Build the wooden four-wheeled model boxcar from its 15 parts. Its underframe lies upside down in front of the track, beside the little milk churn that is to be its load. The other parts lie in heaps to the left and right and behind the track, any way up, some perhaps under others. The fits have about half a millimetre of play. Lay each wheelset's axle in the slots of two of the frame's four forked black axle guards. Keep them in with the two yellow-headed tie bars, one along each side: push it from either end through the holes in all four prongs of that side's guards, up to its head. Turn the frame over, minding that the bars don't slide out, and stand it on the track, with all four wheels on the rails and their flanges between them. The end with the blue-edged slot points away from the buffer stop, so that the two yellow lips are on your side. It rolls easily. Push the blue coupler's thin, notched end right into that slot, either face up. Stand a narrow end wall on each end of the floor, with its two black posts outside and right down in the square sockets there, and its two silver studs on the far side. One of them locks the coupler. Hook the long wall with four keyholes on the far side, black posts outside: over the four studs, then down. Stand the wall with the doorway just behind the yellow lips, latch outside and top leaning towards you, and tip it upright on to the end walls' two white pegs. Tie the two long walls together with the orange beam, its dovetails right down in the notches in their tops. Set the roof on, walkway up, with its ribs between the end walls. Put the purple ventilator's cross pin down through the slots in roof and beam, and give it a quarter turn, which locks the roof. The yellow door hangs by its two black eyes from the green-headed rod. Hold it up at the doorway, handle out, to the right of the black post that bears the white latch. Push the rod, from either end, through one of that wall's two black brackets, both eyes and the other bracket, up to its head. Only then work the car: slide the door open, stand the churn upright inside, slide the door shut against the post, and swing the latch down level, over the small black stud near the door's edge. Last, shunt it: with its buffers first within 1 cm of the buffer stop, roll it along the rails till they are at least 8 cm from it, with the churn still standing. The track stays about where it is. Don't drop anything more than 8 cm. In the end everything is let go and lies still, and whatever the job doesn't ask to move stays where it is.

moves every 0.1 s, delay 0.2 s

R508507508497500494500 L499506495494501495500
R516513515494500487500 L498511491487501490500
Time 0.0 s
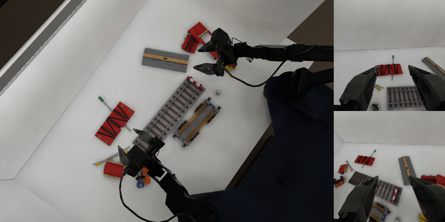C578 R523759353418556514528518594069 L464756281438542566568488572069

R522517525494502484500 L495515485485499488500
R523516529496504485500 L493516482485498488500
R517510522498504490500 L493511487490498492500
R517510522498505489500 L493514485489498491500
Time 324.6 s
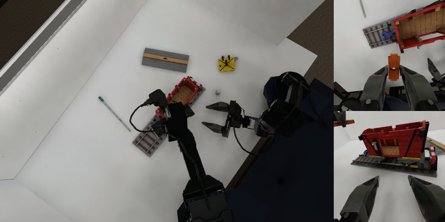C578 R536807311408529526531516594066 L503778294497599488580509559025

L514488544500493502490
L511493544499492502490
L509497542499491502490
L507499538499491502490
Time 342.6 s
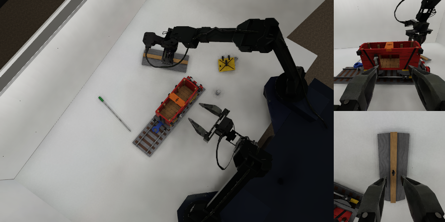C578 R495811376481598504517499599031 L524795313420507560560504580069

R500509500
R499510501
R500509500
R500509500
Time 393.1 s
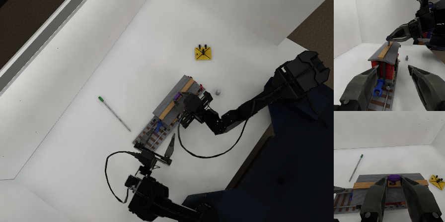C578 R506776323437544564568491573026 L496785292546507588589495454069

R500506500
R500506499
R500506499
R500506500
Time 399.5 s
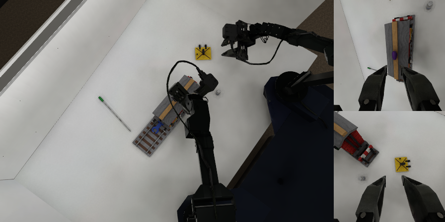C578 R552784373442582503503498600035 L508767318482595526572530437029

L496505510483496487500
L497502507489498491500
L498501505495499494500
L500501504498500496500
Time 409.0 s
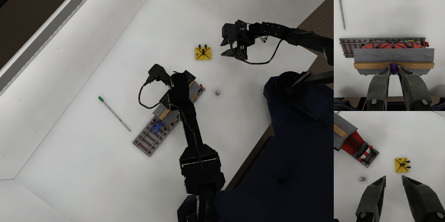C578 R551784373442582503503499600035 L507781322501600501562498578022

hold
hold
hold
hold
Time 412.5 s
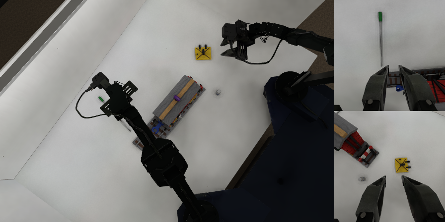C578 R551784373442582503503499600035 L452795316501600502569498572022

L474523501
L476518500501501501500
L483516501
L489515502501502501500
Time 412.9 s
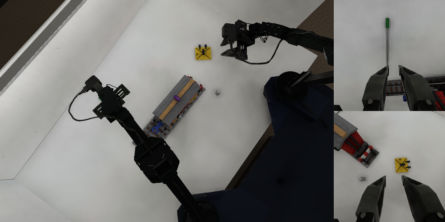C578 R551784373442582503503499600035 L445801316501600502570498571022

L493513504
L493510503
L493508503
L493507502
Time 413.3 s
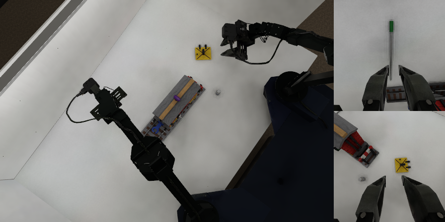C578 R551784373442582503503499600035 L442807315501600502571498570022

L494507502
L495507502
L495507502501501501500
L495503502
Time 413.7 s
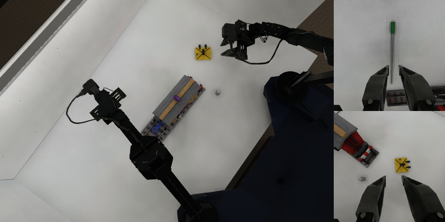C578 R551784373442582503503499600035 L441810315501600502571498570022

L496501502
L496499502
L496499503
L496499503
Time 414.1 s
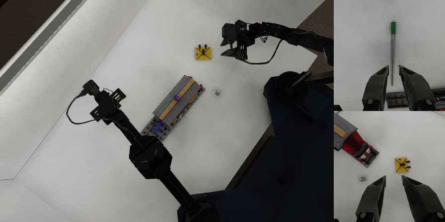C578 R551784373442582503503499600035 L441812315500600502572498570022

L497499502
L498498501
L498499501
hold
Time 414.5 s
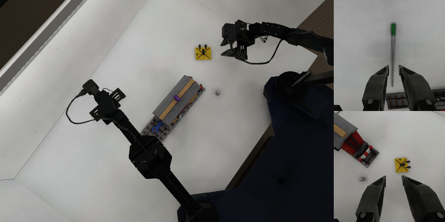C578 R551784373442582503503499600035 L440812316500600503572498569022

hold
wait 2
L500508500
L499514501
L499514500
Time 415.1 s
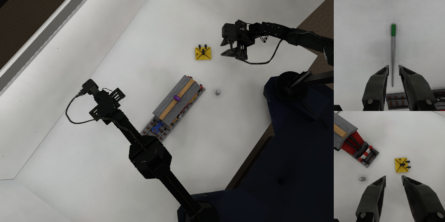C578 R551784373442582503503499600035 L440812316500600503572498569022

L499512500
L499510500
L500508501
L500508500
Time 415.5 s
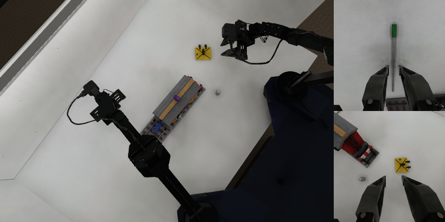C578 R551784373442582503503499600035 L440816316500600503572498569022

L500508500
L500508501
L500507501
L500506500
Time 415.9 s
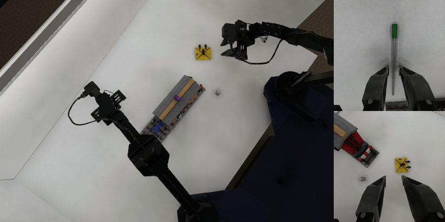C578 R551784373442582503503499600035 L440820316500600503572498569022

L500504500
hold
hold
hold
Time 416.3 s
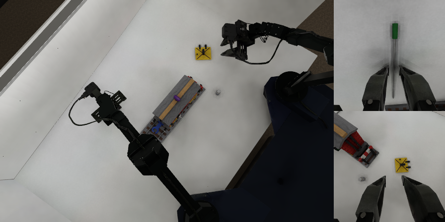C578 R551784373442582503503499600035 L440821316500600503572498569022

hold
L500500500500500500479
L500500500500500500479
L500500500500500500491
hold
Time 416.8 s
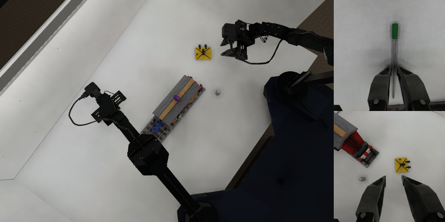C578 R551784373442582503503499600035 L440821316500600503572498569007

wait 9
L500485500
L500470500
L500461501500497500498
L498456503501495501498
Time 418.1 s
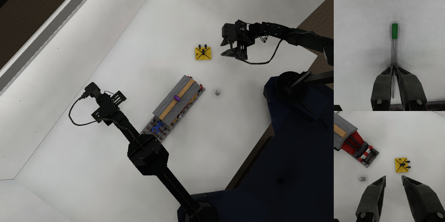C578 R551784373442582503503499600035 L440821316501600502572498569003

L499467502501488501498
L500478501501482501498
L501485500502478501498
L502487500501478501498
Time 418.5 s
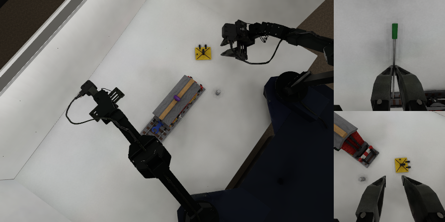C578 R551784373442582503503499600035 L440811315501600501565499576003

L504489498501478501498
L506491497501479500498
L508492497501479500498
L509493497501479500498
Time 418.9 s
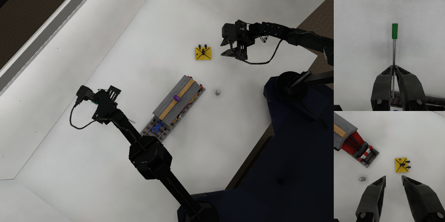C578 R551784373442582503503499600035 L440809315500600502541499591003

L510494497500479500498
L509494497500479501498
L510495496500479501498
L511496496501479501498
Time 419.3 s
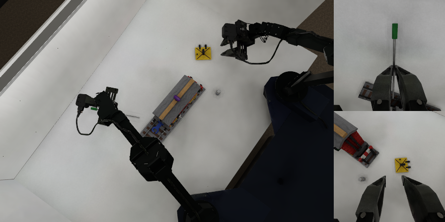C578 R551784373442582503503499600035 L442809313499600501511499599003

L512497497501479500498
L512497498500480500498
L511498497500480500498
L511499497500480500498
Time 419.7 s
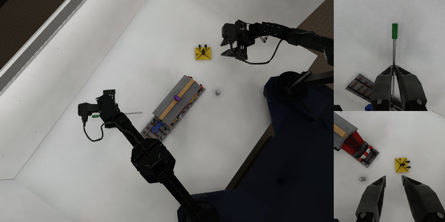C578 R551784373442582503503499600035 L444810311498600501487498599003

L510500498500479500498
L510500497500479500498
L510500498500479500498
L510501499500480500498
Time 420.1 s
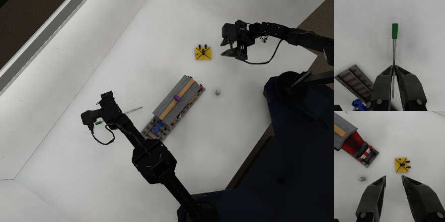C578 R551784373442582503503499600035 L446811310498600501460499592003

L508502499500480500498
L507502499500480500498
L506506500499487500498
L506510500499495500498
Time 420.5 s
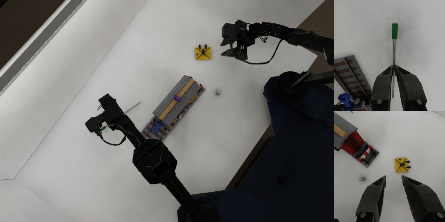C578 R551784373442582503503499600035 L447812309498600501437498577003

L507512500
L507514499
L507514498
L508514497
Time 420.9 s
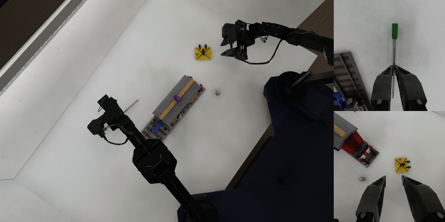C578 R551784373442582503503499600035 L447814310496600502430496572003

L508513497
L508514497
L508511497
L507508498
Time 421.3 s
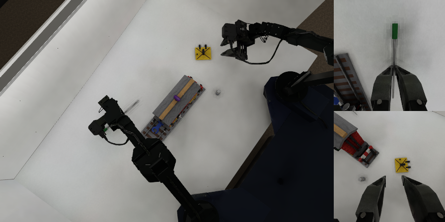C578 R551784373442582503503499600035 L447817310496600502430496572003

L507505498
L508505498
L507504498
L507504498
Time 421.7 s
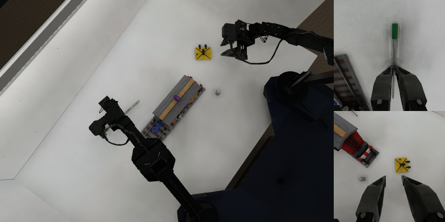C578 R551784373442582503503499600035 L447819310496600501430497572003

L506503499
L504503498
L503501499
hold
hold
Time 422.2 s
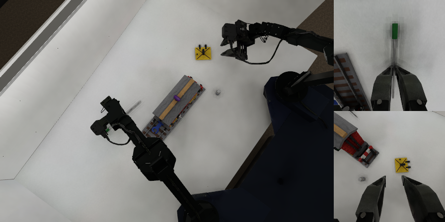C578 R551784373442582503503499600035 L448819310497600500431498572003

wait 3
L500503500
L500506500
L500506499
L500504500
L500502500
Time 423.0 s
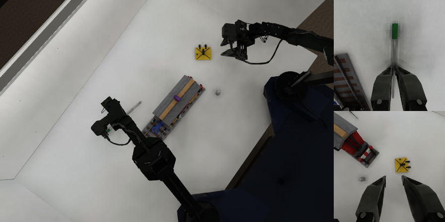C578 R551784373442582503503499600035 L449820309497600500431498572003

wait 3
L500501500500500500514
L500501500500500500510
L500501500500500500506
hold
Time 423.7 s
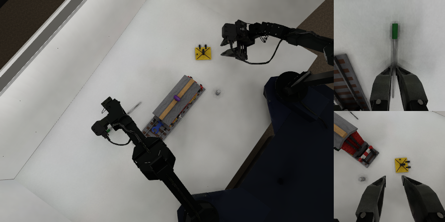C578 R551784373442582503503499600035 L449821309497600500431498572013

hold
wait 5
R500501501496505497488 L500484500
R500502502492511493488 L500469500
R499500502494508494493 L499470501
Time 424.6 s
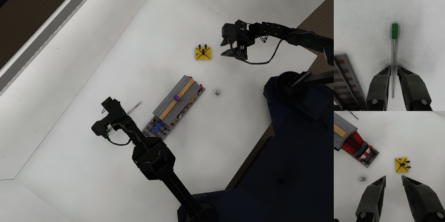C578 R551784373443582503505500600030 L449821309498600499431499572013

R497500505494508493500 L498472503503506503500
R496500507492511491500 L498475503504511504500
R495502510490513490500 L497478503506516506500
R494503511490512489500 L496481502508519507500
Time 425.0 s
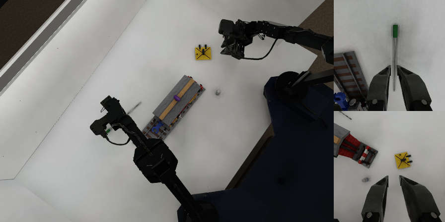C578 R551785374453588501521510597023 L449814309497600500435498576013

R493504514490513489500 L495485500508520508512
R492505515490513489500 L493485499508520508512
R491505516490513489500 L491486497508520507507
R491505517490513489500 L489487496509520507500
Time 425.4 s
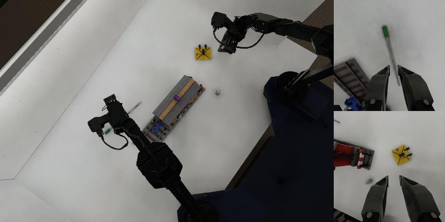C578 R550787377464593496537519591023 L449810309491599508453489588020

R490506518490513489500 L487488494509519507500
R490506519490513489500 L487488494509518508500
R489507519490514490500 L487489493508518508500
R489507520490514490500 L486489493508518508500
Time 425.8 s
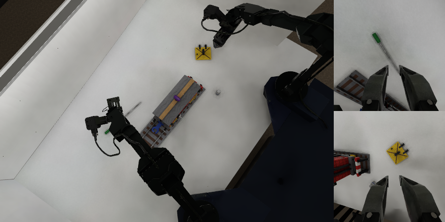C578 R547790382477597487556524579023 L448808308488597520480478595024

R490507520490514490500 L486490492508519507500
R491507521490515490500 L485490492509518507500
R492507520490515489500 L484490491509518507500
R492507520490515489500 L484490491509517507500
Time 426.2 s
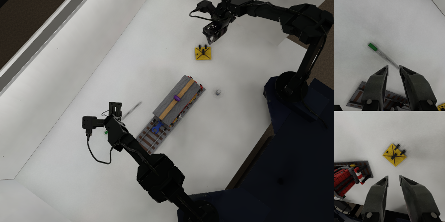C578 R543794386488596476573525564023 L445807306488594531507470595024

R492506518490515490500 L484491491508517507500
R492506517490515490500 L484492491508517507500
R492506515490515490500 L484493490509517507500
R493506513490514490500 L484493490509517507500
